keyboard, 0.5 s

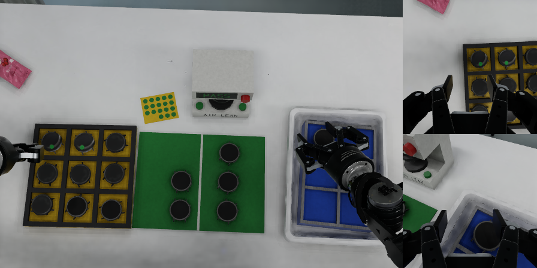R 238 1003 300, -30 65 70, 92 1 39, 64. L -367 975 261, 3 93 37, 100 0 -7, 57. Camera 1101, 0 96 28, 100 0 0

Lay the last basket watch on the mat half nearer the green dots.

R> d19 f12 w3 i1 e1
